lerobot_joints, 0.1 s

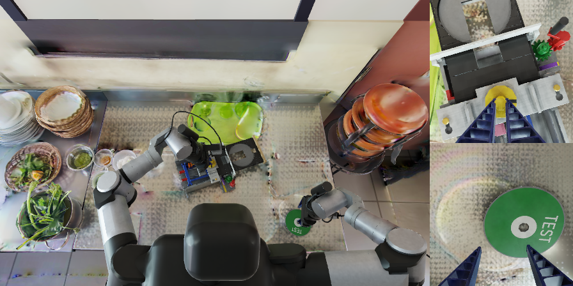R joints -33 -111 63 -124 -89 43 39, 206 -401 43, 0 0 -100, -98 19 0, 59. L joints -70 41 -51 -84 84 71 123, 431 -4 101, 4 -50 -87, -100 -8 0, 14. Camera 44 -2 1171, 41 -2 -91, 0 -100 2
{"right_j1.pos": -32.9, "right_j2.pos": -110.5, "right_j3.pos": 62.6, "right_j4.pos": -123.8, "right_j5.pos": -89.4, "right_j6.pos": 42.9, "right_j7.pos": 39.2, "right_grip.pos": 57, "left_j1.pos": -69.6, "left_j2.pos": 40.7, "left_j3.pos": -51.5, "left_j4.pos": -83.8, "left_j5.pos": 84.1, "left_j6.pos": 71.0, "left_j7.pos": 123.4, "left_grip.pos": 13}

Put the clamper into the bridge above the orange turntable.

{"right_j1.pos": -32.9, "right_j2.pos": -110.5, "right_j3.pos": 62.6, "right_j4.pos": -123.8, "right_j5.pos": -89.4, "right_j6.pos": 42.9, "right_j7.pos": 39.2, "right_grip.pos": 58, "left_j1.pos": -69.2, "left_j2.pos": 40.5, "left_j3.pos": -51.8, "left_j4.pos": -83.5, "left_j5.pos": 83.8, "left_j6.pos": 70.4, "left_j7.pos": 123.7, "left_grip.pos": 0}
